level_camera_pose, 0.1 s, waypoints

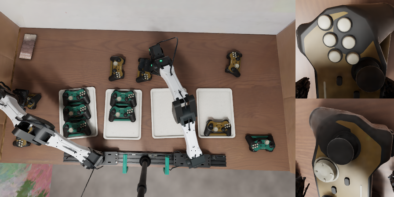R 9 1107 366, -41 90 15, 90 43 -10, 91. L -682 1112 174, -20 98 10, 12 -8 99, 79. Camera 1147, 1 99 17, 100 -1 0
R502777342459590515590543490091 L330778293480598510512492599079

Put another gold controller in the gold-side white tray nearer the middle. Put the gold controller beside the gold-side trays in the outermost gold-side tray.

R501779342459590516590543490091 L329778294479597509512493599078
